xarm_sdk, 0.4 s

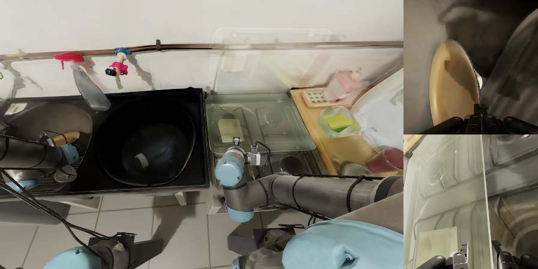R 392 -203 64, 56 -35 -75, -80 1 -60, 35. L 459 719 -66, 36 21 -91, -80 -43 -42, 3. Camera 77 -2 745, 50 -5 -86, -5 -100 3
right.set_servo_cartesian([391.7, -203.5, 64.2, -141.5, -15.8, -102.8])
right.set_gripper_position(336)
left.set_servo_cartesian([459.3, 719.0, -66.1, -155.4, 1.1, -61.3])
left.set_gripper_position(28)

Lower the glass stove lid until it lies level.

right.set_servo_cartesian([369.6, -204.1, 66.4, -141.5, -15.8, -102.8])
right.set_gripper_position(330)
left.set_servo_cartesian([459.2, 718.9, -66.7, -155.4, 0.8, -61.4])
left.set_gripper_position(407)
